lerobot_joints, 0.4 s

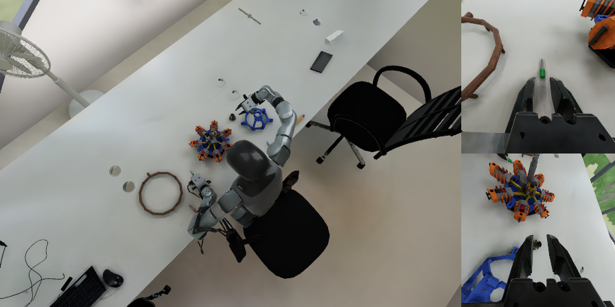R joints -65 -74 70 45 51 -44 68, 323 -221 152, 30 71 -64, 92 -5 38, 21. L joints -17 70 -65 -24 -62 -16 46, 239 167 16, 81 -6 -58, -8 -100 0, 23. Camera -76 196 1235, 23 -20 -95, -68 -74 -1
{"right_j1.pos": -65.1, "right_j2.pos": -73.9, "right_j3.pos": 69.8, "right_j4.pos": 45.1, "right_j5.pos": 51.1, "right_j6.pos": -44.2, "right_j7.pos": 68.5, "right_grip.pos": 25, "left_j1.pos": -17.1, "left_j2.pos": 70.1, "left_j3.pos": -65.0, "left_j4.pos": -23.6, "left_j5.pos": -62.1, "left_j6.pos": -16.1, "left_j7.pos": 45.7, "left_grip.pos": 28}

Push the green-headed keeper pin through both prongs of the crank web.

{"right_j1.pos": -65.1, "right_j2.pos": -73.9, "right_j3.pos": 69.8, "right_j4.pos": 45.1, "right_j5.pos": 51.1, "right_j6.pos": -44.2, "right_j7.pos": 68.5, "right_grip.pos": 26, "left_j1.pos": -19.5, "left_j2.pos": 67.9, "left_j3.pos": -64.3, "left_j4.pos": -20.4, "left_j5.pos": -64.2, "left_j6.pos": -14.7, "left_j7.pos": 44.2, "left_grip.pos": 28}
